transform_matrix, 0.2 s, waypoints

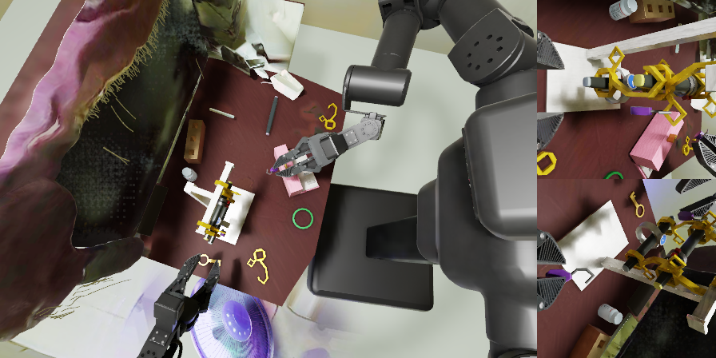R 357 -93 171, 74 35 -57, 56 -79 24, 13. L 497 177 142, -13 -78 -61, -99 17 -1, 43. Camera 348 126 859, 4 -25 -97, -99 -17 0
right matrix: 0.371 0.558 0.743 0.357 0.500 -0.794 0.347 -0.093 0.783 0.243 -0.573 0.171; gripper: 0.013
left matrix: -0.108 -0.986 -0.129 0.497 -0.597 0.168 -0.785 0.177 0.795 -0.008 -0.606 0.142; gripper: 0.043

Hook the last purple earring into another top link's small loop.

right matrix: 0.269 0.391 0.880 0.368 0.287 -0.905 0.315 -0.047 0.919 0.168 -0.356 0.180; gripper: 0.000
left gripper: 0.044
